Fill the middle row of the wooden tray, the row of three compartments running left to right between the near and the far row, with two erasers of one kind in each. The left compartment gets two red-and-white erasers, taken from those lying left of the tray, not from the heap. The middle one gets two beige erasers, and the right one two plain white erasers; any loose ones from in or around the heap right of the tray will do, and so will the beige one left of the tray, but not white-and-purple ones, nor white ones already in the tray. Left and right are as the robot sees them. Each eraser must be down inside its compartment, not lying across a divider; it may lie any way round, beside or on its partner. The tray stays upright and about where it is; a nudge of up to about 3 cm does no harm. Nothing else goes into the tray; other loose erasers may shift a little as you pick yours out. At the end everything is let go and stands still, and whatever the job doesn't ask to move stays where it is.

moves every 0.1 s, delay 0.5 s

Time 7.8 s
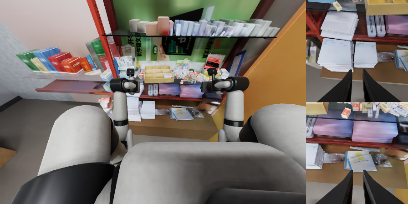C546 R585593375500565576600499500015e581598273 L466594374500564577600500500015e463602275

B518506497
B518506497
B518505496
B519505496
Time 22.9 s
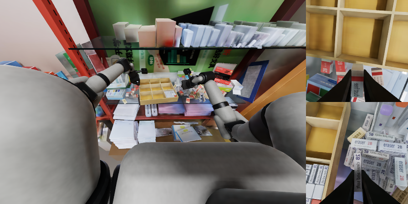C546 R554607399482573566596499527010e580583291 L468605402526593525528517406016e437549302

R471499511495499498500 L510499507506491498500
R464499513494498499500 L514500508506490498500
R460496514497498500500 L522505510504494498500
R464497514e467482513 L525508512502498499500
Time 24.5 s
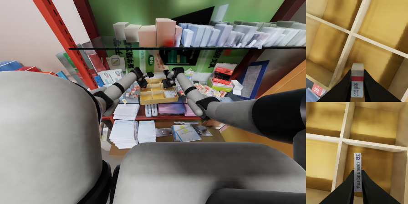C546 R524618411482582554596502528010e554570308 L479617409523588542550526417016e447560305

R498500502 L498504502
R499499502 L498502502
R499498501 L498501502
R499498501 L497501502
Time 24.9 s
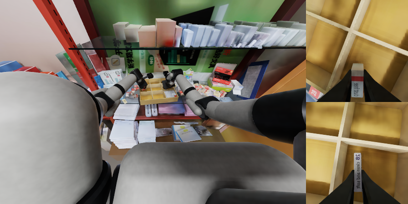C546 R524622412482582554596502529010e553569308 L478620409523588542550526417016e447561305

R499498501 L497501502
L498501501
R500498501
R500498501
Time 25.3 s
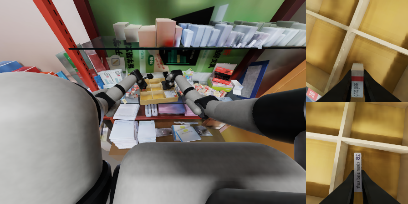C546 R523622412482582554596502529010e552569309 L478620409523588541550526417016e448561305

hold
hold
hold
R500499500500499499514 L500500500500500500514
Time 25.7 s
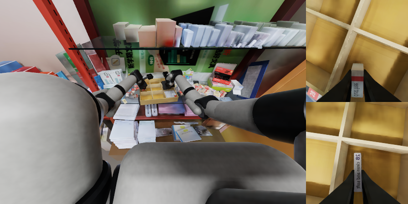C546 R523622412482582554596502529010e552568309 L478621410522588542550527418016e448562305

R500500500500499499507 L500500500500500500507
hold
hold
hold
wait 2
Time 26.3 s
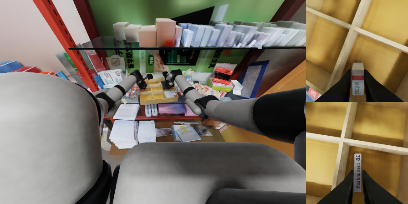C546 R522621413481582555595502530019e552568309 L478621410522588543550528418025e448562305

R500490500 L500497500
R500480500 L500494500
R505468498501501501500 L500490500
R513461496 L500488500
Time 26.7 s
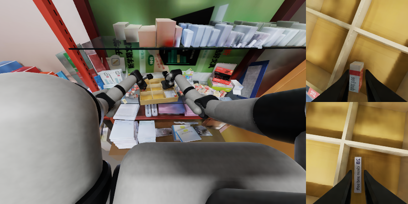C546 R523621413481582555595501530017e552568309 L478621410522588543550527418023e448562305

R515472494 L500487500
R524492487500504500506 L500486499
R531501482501505501506 L501487497
R536504479501506501505 L501486496
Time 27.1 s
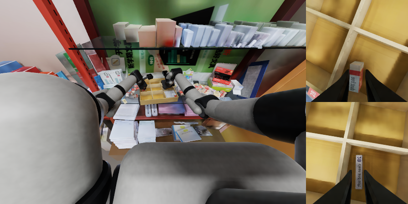C546 R522616412481582554595502531017e553569308 L478621410521588543550528418023e448561305

R538505478501506500500e513531478 L499487493
R534503478501505500500 L495488490
R532502478502505501500 L492490488498501500500
R533503478502505501500 L490494486496502500520
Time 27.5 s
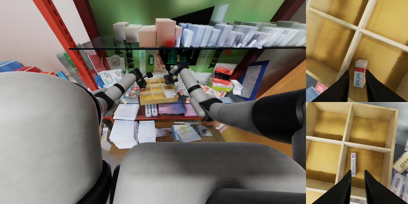C546 R529607408481580557596502528022e558574305 L477616411520587544551529419023e446560305

R535503478501506501500 L491497485495502500520
R535503478501505501500 L490497485495502500513
R534501479502505501500 L490495486496502500500
R533502478502505500500 L490496486496503500500
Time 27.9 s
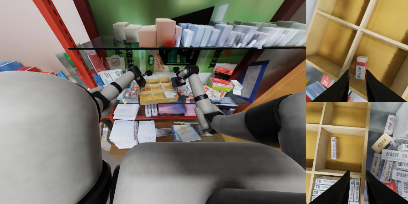C546 R543607400485578561598502521023e564585297 L475611409520587545550530419023e443559303

R531503477502505501500 L490497485495503500500
R531502478502505501500 L491497484495502500500
R532502478501504501500 L492495485495502500500
R531501478501504501500 L492495486495503500500
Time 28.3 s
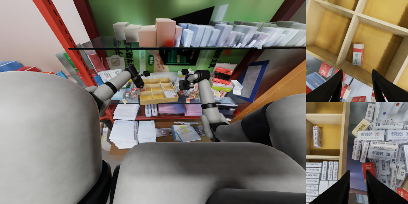C546 R556607392489576564599503514023e569592289 L471611404521589540548526416043e438557301

R531501478502505501500e507510478 L490496485495503500500
R530502477502504501500 L490496485496502500500
R531502477501504501500 L491496485496503500500
R533501478501505500500 L491497485495503500500
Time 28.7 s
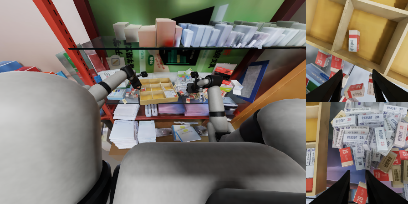C546 R569608384492574567600504507023e574597280 L466611399521591535546523414043e433555298

R529500478502504501500 L491498485495503500500
R529501478502504501500 L493496486496502499500
R531502480502505501500 L494497487496502499500
R530503482503504501500 L494499487495502500500
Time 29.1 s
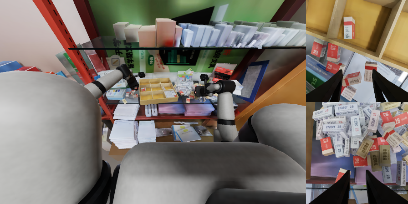C546 R582608376496572570600505500023e577600272 L461610395520593531544520412043e429553296

R527503484503504500500e513499478 L495500488496502500500
R517503489e512497484 L499498491497502499500
R510507501 L501500494498502499500
R506511509 L503503495498502499500
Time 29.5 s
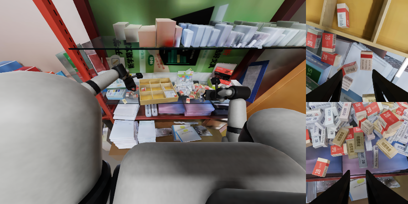C546 R595608368500570571600506493023e581602264 L457609391520594527542516411043e426551293

R503512510500501501500 L503504495
R503507509 L502505495
R503503507e506496501 L502505495
R499503506e506496501 L504506496
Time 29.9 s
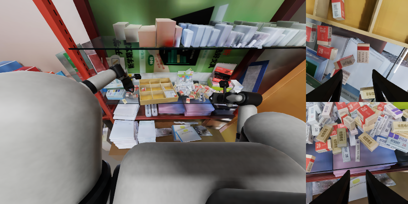C546 R603610365503568574599507490023e584602259 L455610388520595524540515410043e424550292

R498502505 L506507497
R497502505 L507508498
R497503505 L507508499
R498503506 L506507499
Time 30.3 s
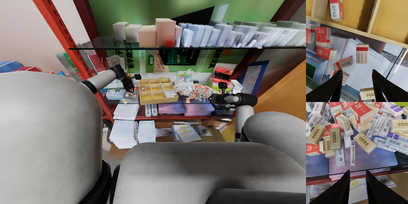C546 R604614368503568574599508489023e585602259 L455611388520595524539514409043e424550292

R500501504 L504505499
R501498502 L502503499
R501497501 L500502499
R501498501 L501501498
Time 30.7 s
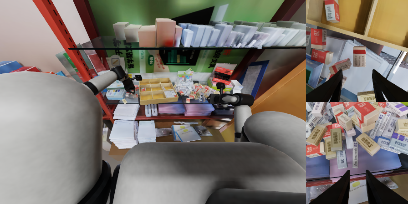C546 R603616370502568573599508490023e586601259 L457613388521595523539513409043e425551292

R501498501 L501501498
R501498501 L501501498
hold
hold
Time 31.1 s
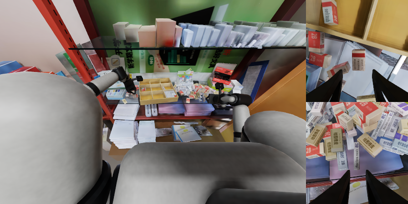C546 R602617370502568573599508490023e586601260 L458614388521595523539513409043e426552293

hold
hold
R498506507 L504509502499499499500
R497513515 L507518504498499498500
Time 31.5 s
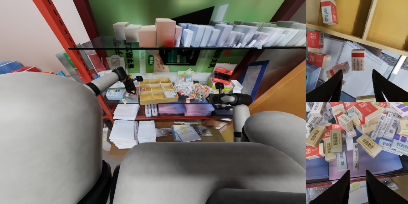C546 R603616371503568573599507489023e586601260 L458614388521595522539513409043e426552293

R497516517500500501500 L510524505
R500513517 L510523505
R500510514 L508516506
R499508512 L506512505
R499503506 L502504504
R498500502 L500500503
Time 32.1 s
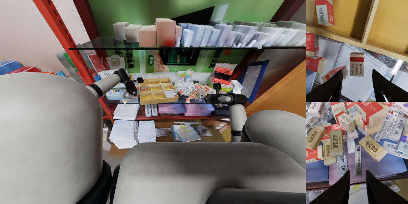C546 R602621375503568573599508489023e585600263 L460621388522595520540510409043e428555294

R499498501500499501477 L499497503500499500460
R499498501500499501477 L499497503500499500460
R499498500500499501489 L500497502500500500471
R499500499500500501490 L500497501500500500475
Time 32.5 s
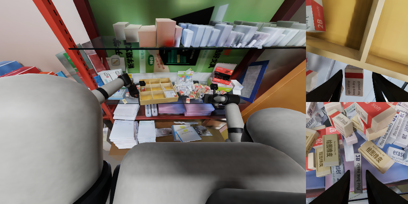C546 R602625380504568573599507488023e585599265 L463627389522595520540510409043e431558296

R500500500500500500490 L500497501500500500475
R500500500500500500490 L500497501500500500475
R501491498 L499489502
R501482498 L498482501
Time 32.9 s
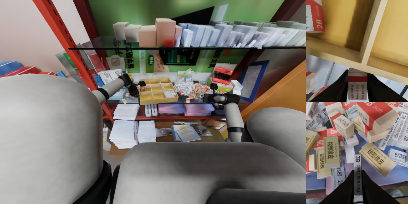C546 R602625380503568574599508489010e585599266 L462627390522595520540510409025e432558296

R500465496 L499469500
R498453495 L499460499
R497454496 L500462500
R497464497 L501469499
R499481498 L502484497
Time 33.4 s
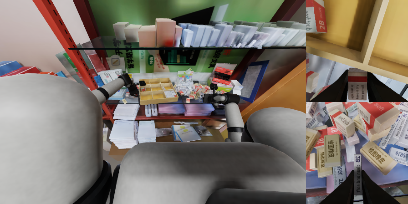C546 R602623379502569573599508489010e585599266 L462624390522595520540510409025e431557296

R500491501 L502494496
R500497501 L501500496
R500498500 L501501495
R500498500 L502501496
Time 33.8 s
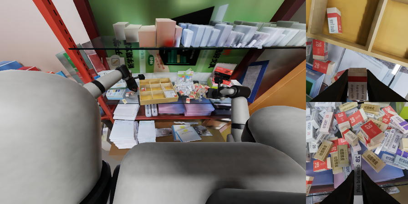C546 R601608377502568573599508490010e585598269 L461611391521595521540511409025e430552296

L502501496
R500498500 L502501497
R500498500 L501501498
R500498500
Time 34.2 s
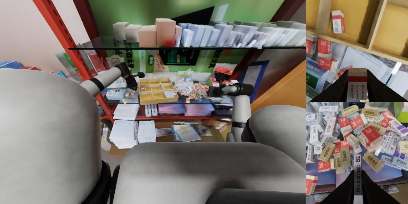C546 R601606377502568573599508490010e585598270 L461609391521595522540512409025e429550296

R500498500
hold
hold
hold
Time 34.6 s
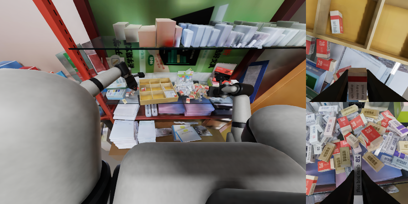C546 R601607377502568573599508489010e585597270 L462609391522595521540511409025e429550296

R494499504499499500504 L502500501500497499505
R487499507 L504500502500493498500
R475500513497497499500 L507499505500489496500
R468504516495496499500 L512497509501487495500
R478502512497497499500 L510497508501490497500
R480499512498498499500 L509499507501490497500
R475503514496498498500e482497519 L506500508501487497500
R471502515496497499500e480496520 L506499508501488497500
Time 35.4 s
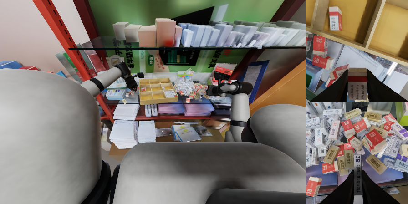C546 R596605379502569573599507491010e584597273 L462610390522595520548507413025e430551297

R468500516497496501500 L509500507500489496500
R469501516496497499500 L508500508500487496500
R473502514496497499500 L507500507500488497500
R471500515497497499500 L510500506500488497500
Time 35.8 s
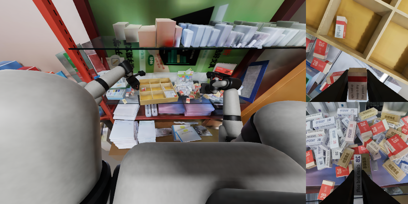C546 R587606384501572569600504494010e579595279 L466609393523594525562505422025e434554299

R471501515496497498500 L508500507500486496500
R471503513496497499500 L507500507500488497500
R471500515497497499500e478490517 L509502505499489497500
R471501516496497498500e476487518 L508501506499487496500
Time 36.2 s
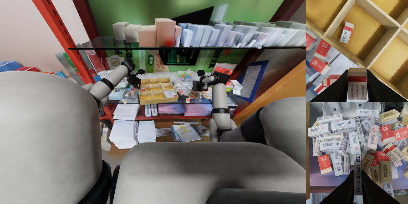C546 R574606391497575566600505499010e573593287 L469608395524593528574501432025e438558302

R466502514496495500500 L507500507500488497500
R467499515497496500500 L507501506500488498500
R469500516496497499500 L506502506500486498500
R472501514497497498500 L506502506500488498500
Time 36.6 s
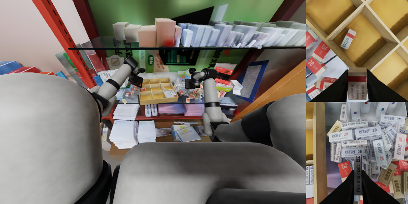C546 R565606396499578563600501501010e566589293 L471608397524592531584496446025e444562304

R468498515498496498500 L508502505499488497500e522505505
R470500516497497498500 L507501505499486497500e525505505
R472501514497497499500 L507500504499488497500
R472498514498497499500 L514502505498488496500
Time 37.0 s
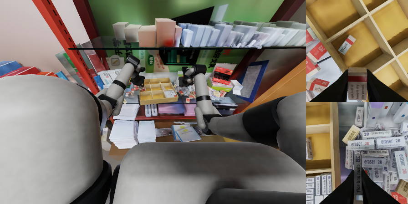C546 R553607402496582557600501506010e559583300 L474607399524591535592491462025e452565306

R473498515499498498500 L514502507498485495500
R476508511e477483507 L521505510499490497500
R483514508e481492503 L528508513500496499500
R491524503 L517516509
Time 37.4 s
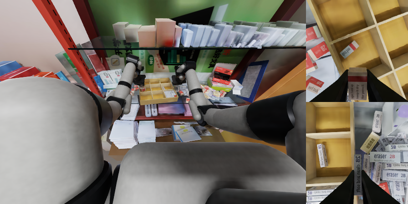C546 R541607407494584554599501510010e553575306 L476607402521590539597487478025e462568308

R496528499 L503515506
R502520499 L497516502
R501517499 L496518498
R501515500 L496517497
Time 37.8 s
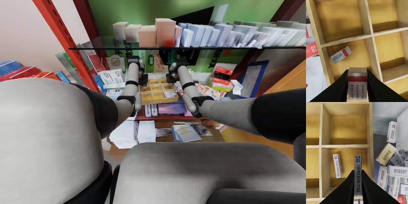C546 R532608413495584555599498512010e546568309 L483611405522590539598480492025e471567309

R502514500 L496514498
R501510501 L497512498
R501506502 L497510498
R500506502 L497510498e496501499
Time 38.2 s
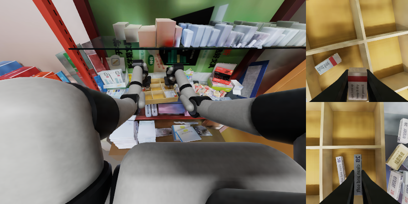C546 R531615413494584554599499512010e545568309 L486615406522589540598479492025e474567310

R499507501 L496509498e495501499
R499508501e494498500 L495509498
R500507500e494498500 L495507499
R497505499 L498505499
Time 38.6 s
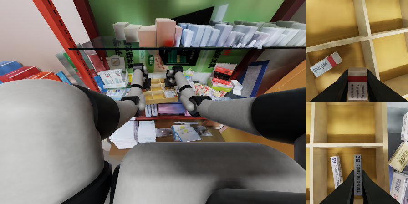C546 R532619413495585553599499511010e544567309 L486620406522589540597479492025e474569309

R497504498 L498503499
R497504498 L498502500
R498504498 L498501500
R498505498 L498501500
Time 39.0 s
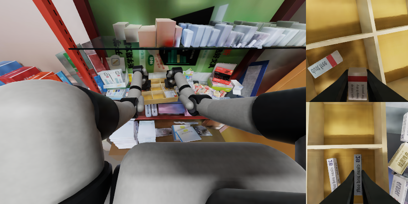C546 R533621415496584554599498511010e544566310 L485622405521589540598480492025e473570308

R499503499 L498500500
R499502499
hold
hold
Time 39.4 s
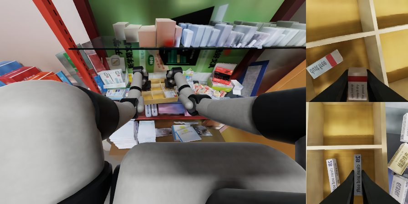C546 R532621414496584554599498511010e543566310 L485623405521589540598480492025e473570308

hold
hold
hold
R500499501500500500514 L500500500500500500514
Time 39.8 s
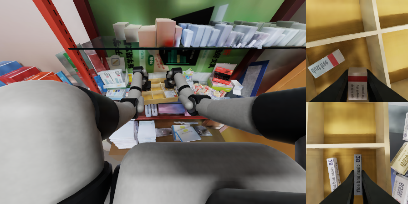C546 R532622414495585553599499511010e543566310 L485623405520589540598481493025e473570308

R500499500500500500507 L500499500500500500507
hold
hold
hold
hold
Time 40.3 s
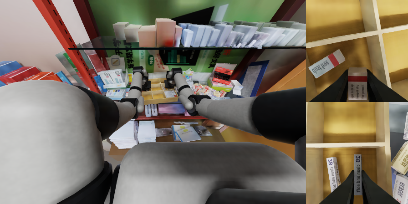C546 R532622414495585553599499512013e543566310 L484623405520589540598481493029e473570308

hold
R501490500 L500491500
R500479500 L500483500
R507466498 L497472499
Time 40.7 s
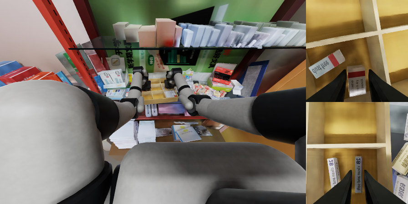C546 R532622414495585553599499512017e543567310 L484623405520589540598481493032e473570308

R514459494 L496463498
R527474488503501501522 L488472491503497501511
R533495481504502501522 L479486484505494503511
R537511475502503500514 L476502476503493503506
R523512483 L483511481500496501500
R520504487502502500500 L480506483502495502500
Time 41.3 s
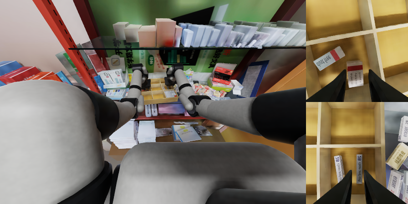C546 R533609413494584553599499512017e545570308 L484615404520590539598481493032e472572307

R522498485504501501500 L480499481505493503500
R532499479504502501500 L478500476505491504500
R524504484 L486504482502494502500
R521501486502502501500 L487502484503495502500
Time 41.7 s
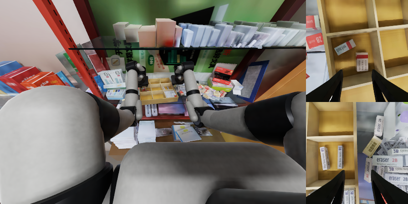C546 R546609405496582557600498509038e553580302 L476611398513588545599486500042e471580302

R525497485504502501500 L481498482505493503500
R534499480505503500500 L476501477505491504500
R525506485 L486505483502494502500
R521505485501501501500 L485503484503494502500
